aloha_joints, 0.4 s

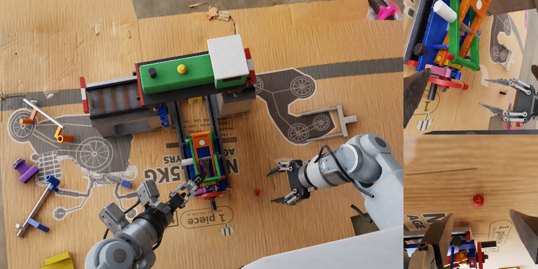R joints -78 65 19 89 146 0 63, 254 -145 42, 5 53 -85, -100 9 0, 61. L joints 82 -51 5 -99 -93 12 -3, 295 38 126, 48 -65 -58, 22 -55 81, 101. Camera 110 65 1206, 26 -6 -96, -22 -98 0
[1.431, -0.896, 0.088, -1.720, -1.616, 0.217, -0.044, 1.00, -1.358, 1.138, 0.330, 1.546, 2.545, 0.005, 1.102, 0.60]

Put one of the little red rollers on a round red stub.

[1.405, -0.856, 0.178, -1.660, -1.418, 0.138, 0.139, 1.00, -1.359, 1.144, 0.340, 1.543, 2.534, -0.003, 1.109, 0.61]
